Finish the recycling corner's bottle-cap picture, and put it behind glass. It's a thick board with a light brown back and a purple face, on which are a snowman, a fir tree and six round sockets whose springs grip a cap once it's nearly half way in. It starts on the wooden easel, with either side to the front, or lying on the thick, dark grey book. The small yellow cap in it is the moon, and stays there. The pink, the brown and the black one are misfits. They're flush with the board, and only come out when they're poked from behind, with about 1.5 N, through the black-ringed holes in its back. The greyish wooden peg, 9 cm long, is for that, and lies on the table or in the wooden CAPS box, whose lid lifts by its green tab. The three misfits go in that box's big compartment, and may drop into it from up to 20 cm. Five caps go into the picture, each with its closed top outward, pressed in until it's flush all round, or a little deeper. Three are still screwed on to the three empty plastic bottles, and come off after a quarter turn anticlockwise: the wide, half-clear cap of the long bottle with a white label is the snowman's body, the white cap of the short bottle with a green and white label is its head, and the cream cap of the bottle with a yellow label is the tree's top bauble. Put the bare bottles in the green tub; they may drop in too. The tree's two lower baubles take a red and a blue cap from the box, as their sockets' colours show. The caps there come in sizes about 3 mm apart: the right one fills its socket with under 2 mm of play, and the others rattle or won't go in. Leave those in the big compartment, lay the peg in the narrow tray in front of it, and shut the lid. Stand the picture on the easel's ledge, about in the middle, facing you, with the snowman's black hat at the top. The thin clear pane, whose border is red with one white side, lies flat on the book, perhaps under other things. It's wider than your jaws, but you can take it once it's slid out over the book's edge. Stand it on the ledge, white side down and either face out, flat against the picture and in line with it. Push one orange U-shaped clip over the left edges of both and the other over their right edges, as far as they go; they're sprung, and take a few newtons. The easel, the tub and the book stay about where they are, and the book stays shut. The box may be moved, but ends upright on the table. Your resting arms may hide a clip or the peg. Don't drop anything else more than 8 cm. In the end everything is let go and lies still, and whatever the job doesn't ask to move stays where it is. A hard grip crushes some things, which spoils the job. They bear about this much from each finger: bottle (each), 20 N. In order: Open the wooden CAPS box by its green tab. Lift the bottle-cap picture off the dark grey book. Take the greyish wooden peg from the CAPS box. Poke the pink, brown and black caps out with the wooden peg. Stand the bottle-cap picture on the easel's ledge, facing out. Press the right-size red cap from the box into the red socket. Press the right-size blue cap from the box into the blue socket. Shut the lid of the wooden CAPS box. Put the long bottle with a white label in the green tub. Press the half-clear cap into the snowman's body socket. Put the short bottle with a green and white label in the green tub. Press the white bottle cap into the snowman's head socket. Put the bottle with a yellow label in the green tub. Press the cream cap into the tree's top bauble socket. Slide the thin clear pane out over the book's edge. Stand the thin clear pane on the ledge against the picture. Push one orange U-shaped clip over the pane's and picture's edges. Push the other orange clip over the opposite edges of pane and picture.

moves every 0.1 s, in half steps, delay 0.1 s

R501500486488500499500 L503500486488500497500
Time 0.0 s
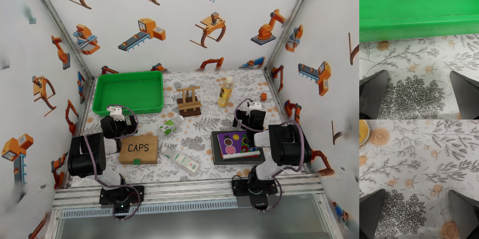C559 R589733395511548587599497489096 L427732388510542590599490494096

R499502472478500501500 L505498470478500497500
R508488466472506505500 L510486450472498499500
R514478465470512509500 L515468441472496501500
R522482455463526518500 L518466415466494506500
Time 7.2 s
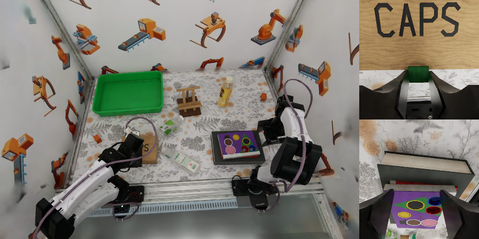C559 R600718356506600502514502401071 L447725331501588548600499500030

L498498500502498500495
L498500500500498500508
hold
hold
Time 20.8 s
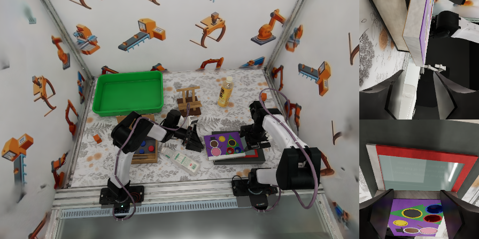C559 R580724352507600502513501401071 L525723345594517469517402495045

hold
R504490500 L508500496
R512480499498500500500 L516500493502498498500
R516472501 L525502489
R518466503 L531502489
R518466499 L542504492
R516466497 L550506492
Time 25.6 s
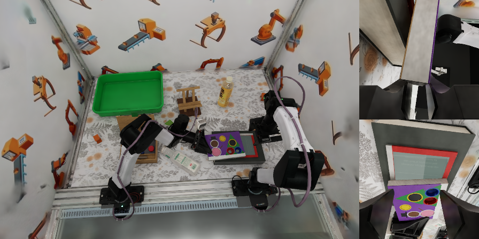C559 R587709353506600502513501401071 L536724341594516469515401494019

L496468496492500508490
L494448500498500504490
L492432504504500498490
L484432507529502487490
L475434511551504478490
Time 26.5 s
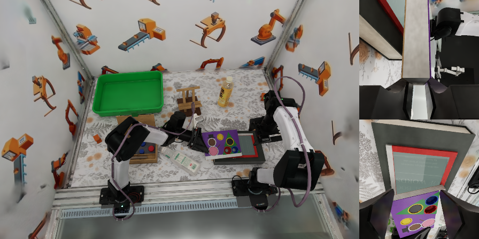C559 R587709353506600502513501401064 L530717340594521475513406468017

R449494516535426516485 L445428527606508467490
R439494511543412516500 L445426525608508467490
R438494509547408514500 L445430525609508471490
R440494509549408512500 L445434523607508473490
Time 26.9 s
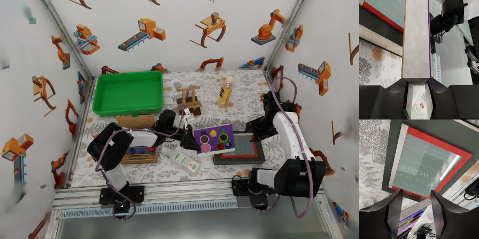C559 R581708354496599516541516410043 L521712343596522484504429429017

R444492509552408508500 L445434523607508477490
R444492509554408504500 L445436523607508479490
R445490511556408501500 L445436523609506483490
R447488512560410501500 L445438521609506485490
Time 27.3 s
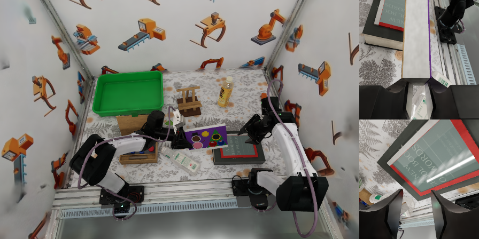C559 R572706354481593532572535440043 L512708345597521493500469405017

R449486514562412499500 L447438520609506487490
R451484512564414497500 L447438522607506489490
R449480514568414493500 L445440519606504493490
R449480514570414493500 L445440519606504495490
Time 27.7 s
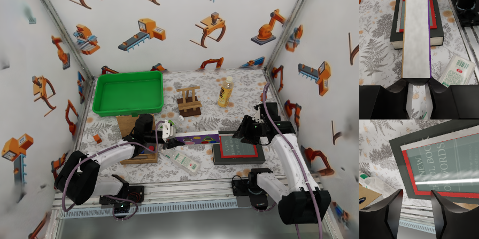C559 R565705353466583544588545483043 L503704346598521503499517401017

R449476514574416491500 L445440515606504499490
R451474514576418492500 L447440516606502501490
R451472512578420492500 L447440514604500505490
R451468512580422492500 L447440512602500507490
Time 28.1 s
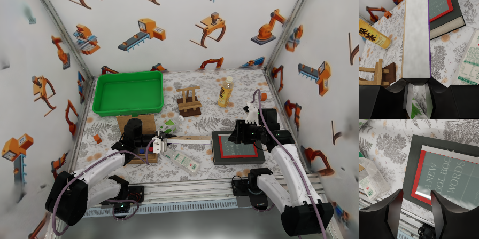C559 R559703351451571550587539530043 L494700348597520514499560420017

R450466510585424490500 L453442512584498506490
R448462508587426490500 L460446508568496503490
R448460506589428490500 L476456505544500500490
R450456504591430490500 L488460501530502497490
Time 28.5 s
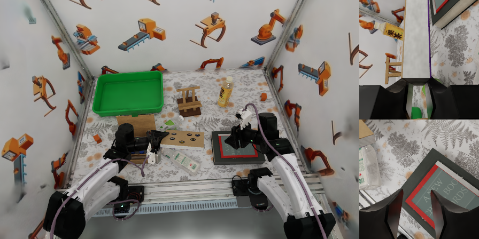C559 R553701349436557552571519567043 L486697350595519524497584446017

R452454500593434490500 L498460502520504495490
R450452496594434492500 L500460500516504493490
R450450492596436492500 L500458498514504493490
R451448488598438495500 L500458498514506493490
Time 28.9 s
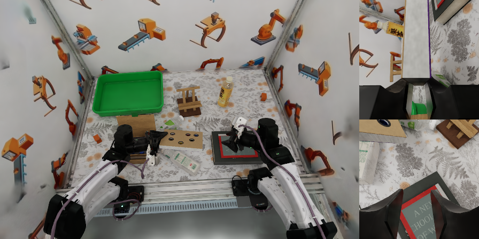C559 R547697347423541549547486587043 L485697350595519526496587451017

R453446484600442495500 L502460498512506493490
R453442478602442497500 L504466498508506492490
R455440474602446499500 L506468496508506494490
R457440468604448501500 L506470500508504494490
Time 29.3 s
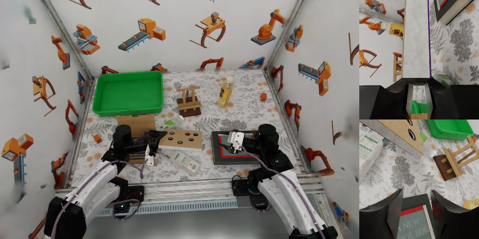C559 R541693343412526540523450583043 L485695350595517525497588453017

R460440464600452503500 L504472502506502496490
R462440462598456507500 L502480504504500496490
R455458468576462507500 L502488504
R449476472558468507500 L500496502
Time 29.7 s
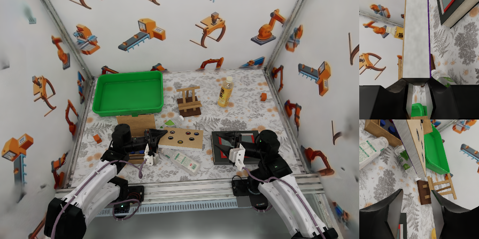C559 R536688338404513527506420560043 L485692349596515524497590455017

R463482482540478504500
R482484501528492505500
R497484514522502505500
R499486514518504505500
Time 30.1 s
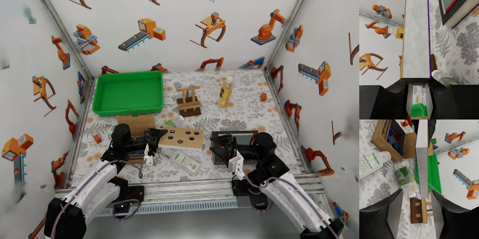C559 R531687333401509513499413549043 L485691350596514524498590456017

R499490512516504505500
R499492512514504505500
R500494508510504502500
R500492506508502502500
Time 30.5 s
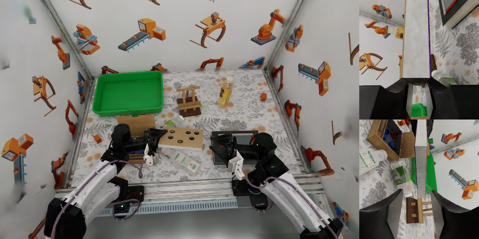C559 R531687334401507514500411545043 L485691350596514524498590456017

R500492502506502502500
R500494500
R498500500
R500500498
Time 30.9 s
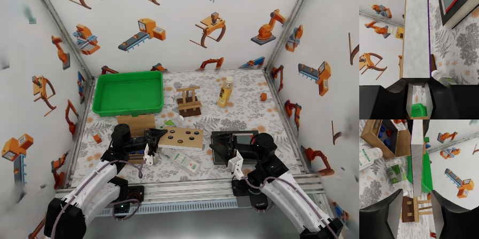C559 R531686335402506516502409542043 L485691350596514524498590456017

hold
hold
hold
hold
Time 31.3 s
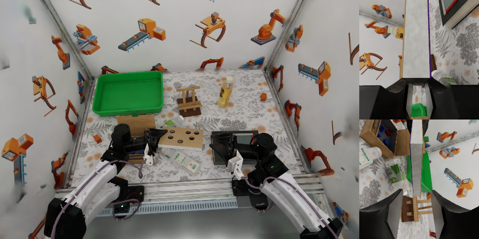C559 R531686335402506517502409542043 L485691350596514524498590456017

hold
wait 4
R496502504
R492500508500500500500
R488502509
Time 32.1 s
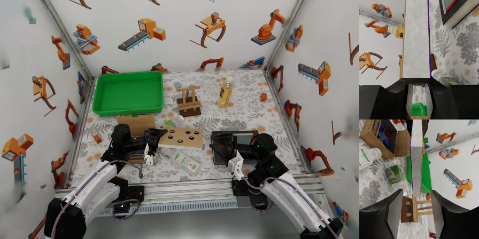C559 R531686334401505516502409542043 L485691350596514525498590456017

R485502513500500502500
R487500515
R487498515
R485494513
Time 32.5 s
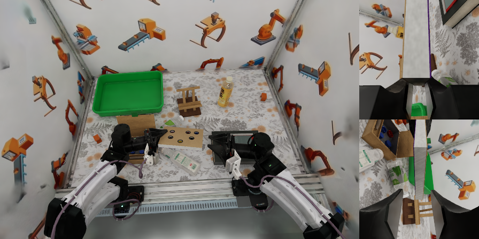C559 R529687335401506515501410543043 L485691350596514525498590456017

R483494511
R485494513500502504500
R485494513
R485494513
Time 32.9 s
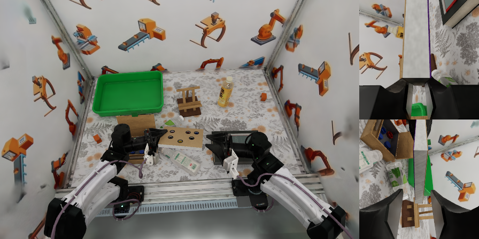C559 R527687336401506515500409542043 L485691350596514525498590456017

R485494513
R483494515
R481494515498502504500
R477492511
